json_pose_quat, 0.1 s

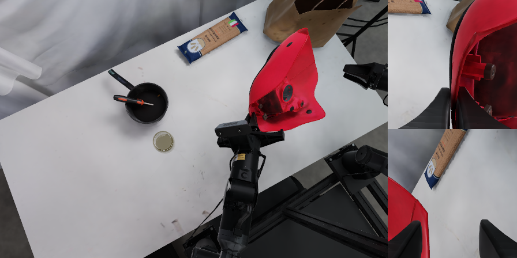R 272 -339 239, 79 39 -48, -26 -49 -83, 39. L 287 10 291, 61 -64 -47, -38 -76 53, 4. Camera 233 214 896, 17 -9 -98, -49 -87 0
{"right": {"position": [0.272, -0.339, 0.239], "rotation": [0.385, -0.794, 0.328, -0.336], "gripper": 0.039}, "left": {"position": [0.287, 0.010, 0.291], "rotation": [0.342, 0.854, -0.071, 0.385], "gripper": 0.004}}

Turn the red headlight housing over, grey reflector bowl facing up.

{"right": {"position": [0.271, -0.347, 0.237], "rotation": [0.376, -0.799, 0.330, -0.335], "gripper": 0.040}, "left": {"position": [0.290, 0.003, 0.289], "rotation": [0.312, 0.836, -0.148, 0.425], "gripper": 0.000}}
